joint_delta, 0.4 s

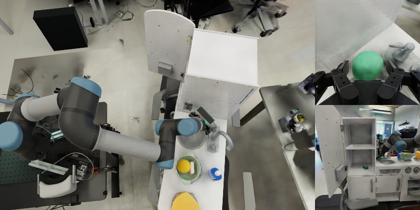R joints -191 -32 65 -149 -65 -40, 909 69 117, 48 34 -81, 57 -82 -1, 71. Camera 633 -270 1133, 3 41 -91, 100 -7 0

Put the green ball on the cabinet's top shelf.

R500497502500499499433
